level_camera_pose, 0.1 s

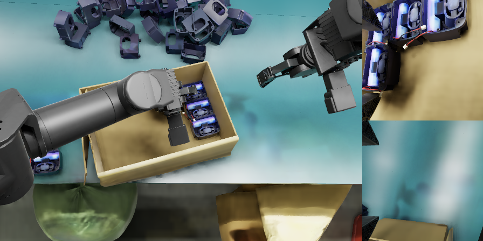R 293 659 390, -6 98 20, -96 0 -29, 107. L 39 822 414, 9 91 40, -96 19 -22, 100. Camera 850, 7 92 38, 100 -8 0
R573665348494598520404500471107 L510706353509591540404519478100

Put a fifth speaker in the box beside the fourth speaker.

R573665348494598520404500471108 L510705354509591540404519478100
